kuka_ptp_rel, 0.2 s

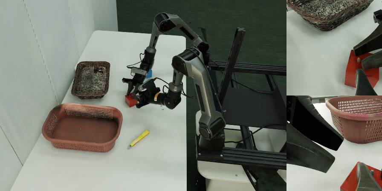R joints 21 137 -56 -55 -67 10, 364 5 64, 31 92 -24, 95 -32 -1, 22. L joints -44 118 -29 -11 -59 3, 320 40 88, 74 -52 -43, -57 -82 0, 30. Camera 215 966 968, 6 -73 -69, -100 -9 1

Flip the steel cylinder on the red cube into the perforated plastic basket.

R: PTP_REL {A1 -0.17, A2 -2.56, A3 0.90, A4 -1.00, A5 1.71, A6 1.66}
R: GRIP(22.7)
L: GRIP(30.2)
